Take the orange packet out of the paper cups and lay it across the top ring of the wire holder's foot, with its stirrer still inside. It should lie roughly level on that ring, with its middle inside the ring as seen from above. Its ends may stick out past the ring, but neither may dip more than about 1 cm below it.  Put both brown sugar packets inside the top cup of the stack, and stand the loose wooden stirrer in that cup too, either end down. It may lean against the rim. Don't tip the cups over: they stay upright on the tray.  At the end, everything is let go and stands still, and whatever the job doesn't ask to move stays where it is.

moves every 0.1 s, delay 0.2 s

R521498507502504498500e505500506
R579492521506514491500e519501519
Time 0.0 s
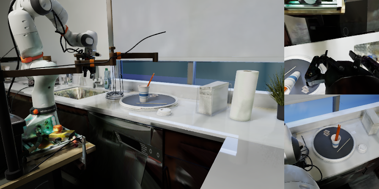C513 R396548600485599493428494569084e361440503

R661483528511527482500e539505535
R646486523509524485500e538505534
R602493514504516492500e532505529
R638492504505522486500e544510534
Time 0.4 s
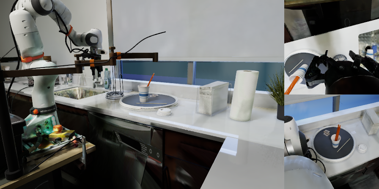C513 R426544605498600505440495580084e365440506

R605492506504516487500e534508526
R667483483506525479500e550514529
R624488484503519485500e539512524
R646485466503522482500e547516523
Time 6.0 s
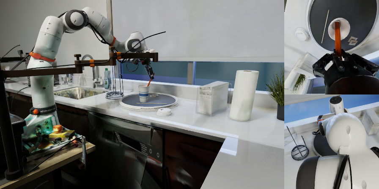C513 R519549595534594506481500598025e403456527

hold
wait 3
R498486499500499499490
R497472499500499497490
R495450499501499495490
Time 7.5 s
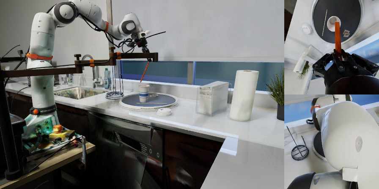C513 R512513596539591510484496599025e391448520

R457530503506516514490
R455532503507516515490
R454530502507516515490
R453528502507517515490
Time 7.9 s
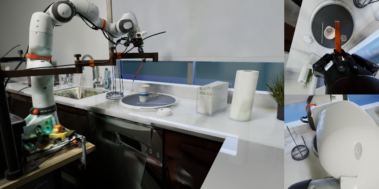C513 R502520599528595511498489599025e389446520

R453527501507517515490
R452527500506517515490
R453527500506517515490
R453527500506517515490
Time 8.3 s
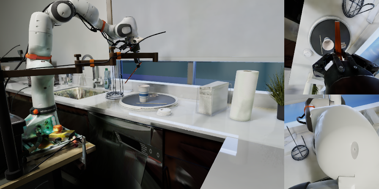C513 R490529601514598515515483598025e388446519

R453527501506517515490
R453528501506517515490
R454528502506517515490
R455528503506518515490
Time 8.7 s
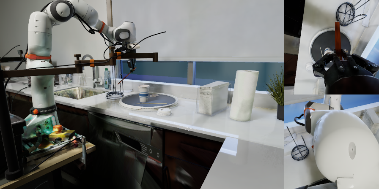C513 R478537604500598520531481593025e386446519

R457529504506518514490
R459529505506518514490
R460530506506519514490
R462531507506519514490
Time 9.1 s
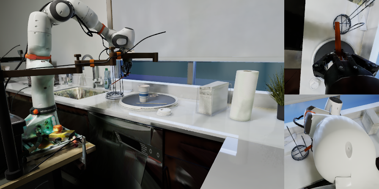C513 R466546607486595528547481586025e386445519

R464532509505519514490
R466534511505519514490
R468536513505519515490
R471538515504519515490
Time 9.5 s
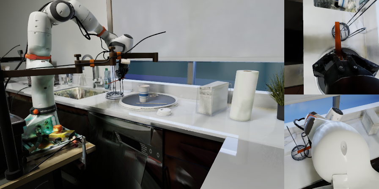C513 R455554611476589538562484577025e386446520

R475538515503518514490
R483530510502515510490
R486527508501513508490
R488523506501512507490
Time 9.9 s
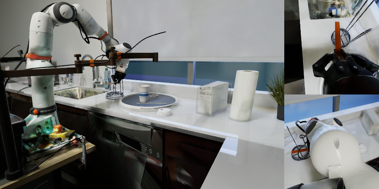C513 R446563618468582548575491566025e388447522

R489521505501511507490
R490520503500509506490
R493518500499507504490
R494517499499506502490
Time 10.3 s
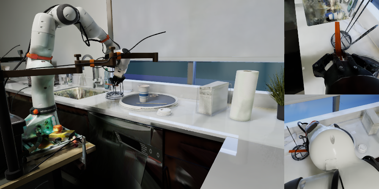C513 R443567621465577554581496558025e390449525

R495515498499506502490
R495515498499506501490
R495515497499505501490
R495516497499505501490
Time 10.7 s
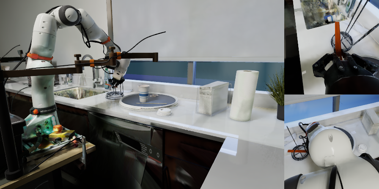C513 R441569624464574556583499555025e392450526

R495515496499505501490
R497513494498504500490
R499511493498503499490
R500509492498502498490
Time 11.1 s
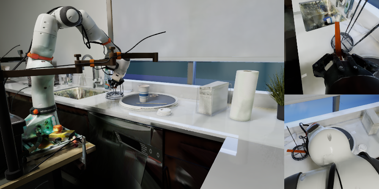C513 R440571625463573558585501553025e392450527

R500509492498502498490
R500509492498502498490
R499507492498502499490
R499504494
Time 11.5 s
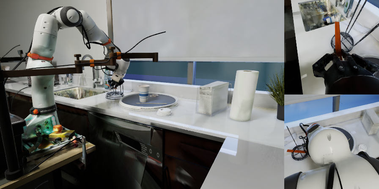C513 R440572625465573558586500552025e392451527

R500501496
R501498497
R501497498
R500497499
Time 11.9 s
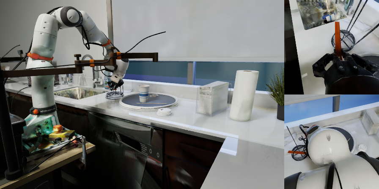C513 R439574623466574557586501551025e392450527

R499497499
R498497500
R498498500
hold
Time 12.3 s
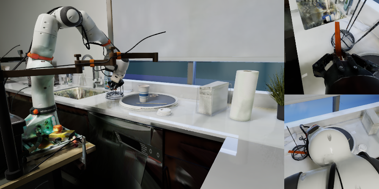C513 R440573623466574558586500551025e392450527

hold
hold
hold
hold
